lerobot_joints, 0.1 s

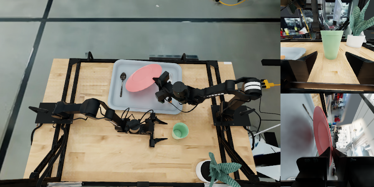R joints -10 93 36 41 31 -82, 165 -58 164, 66 72 -23, 15 18 97, 3. L joints -11 143 67 74 -10 0, -97 -121 52, -5 -100 -4, -100 5 0, 77. Camera -305 26 1031, 40 -1 -91, 1 -100 1
{"right_j1.pos": -10.0, "right_j2.pos": 92.7, "right_j3.pos": 36.0, "right_j4.pos": 41.1, "right_j5.pos": 31.2, "right_j6.pos": -81.9, "right_grip.pos": 4, "left_j1.pos": -10.9, "left_j2.pos": 142.7, "left_j3.pos": 67.4, "left_j4.pos": 73.9, "left_j5.pos": -9.6, "left_j6.pos": -0.4, "left_grip.pos": 97}

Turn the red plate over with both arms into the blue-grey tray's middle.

{"right_j1.pos": -10.1, "right_j2.pos": 90.6, "right_j3.pos": 34.6, "right_j4.pos": 34.4, "right_j5.pos": 28.0, "right_j6.pos": -79.4, "right_grip.pos": 22, "left_j1.pos": -10.9, "left_j2.pos": 142.7, "left_j3.pos": 67.4, "left_j4.pos": 73.9, "left_j5.pos": -9.6, "left_j6.pos": -0.4, "left_grip.pos": 100}
